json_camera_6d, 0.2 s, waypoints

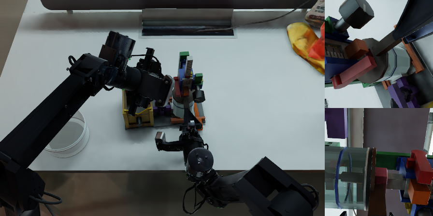R 73 20 851, -11 -84 53, -2 -53 -85, 31. L -4 -54 776, 66 14 74, -30 95 9, 45. Camera 852, 0 -51 -86
{"right": {"position": [0.073, 0.020, 0.851], "rotation": [-0.994, 0.101, -0.040, -0.020, -0.531, -0.847], "gripper": 0.031}, "left": {"position": [-0.004, -0.054, 0.776], "rotation": [0.689, 0.283, -0.667, -0.303, 0.949, 0.089], "gripper": 0.045}}

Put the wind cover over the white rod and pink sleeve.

{"right": {"position": [0.075, 0.033, 0.835], "rotation": [-0.995, 0.089, -0.046, -0.007, -0.517, -0.856], "gripper": 0.032}, "left": {"position": [-0.004, -0.055, 0.776], "rotation": [0.690, 0.283, -0.666, -0.303, 0.949, 0.089], "gripper": 0.044}}
